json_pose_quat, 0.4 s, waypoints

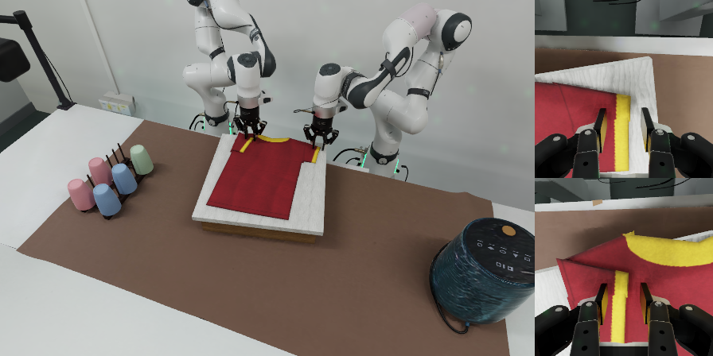R 227 -135 133, -1 0 -100, 4 100 0, 36. L 188 144 128, 0 0 -100, -3 100 0, 36. Camera 1245 288 1047, -65 -22 -73, -33 95 0
{"right": {"position": [0.227, -0.135, 0.133], "rotation": [0.003, -0.019, -1.000, 0.000], "gripper": 0.036}, "left": {"position": [0.188, 0.144, 0.128], "rotation": [0.002, -0.015, 1.000, -0.002], "gripper": 0.036}}

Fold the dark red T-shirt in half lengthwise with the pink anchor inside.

{"right": {"position": [0.227, -0.136, 0.133], "gripper": 0.000}, "left": {"position": [0.189, 0.145, 0.128], "rotation": [0.000, -0.016, 1.000, 0.002], "gripper": 0.000}}
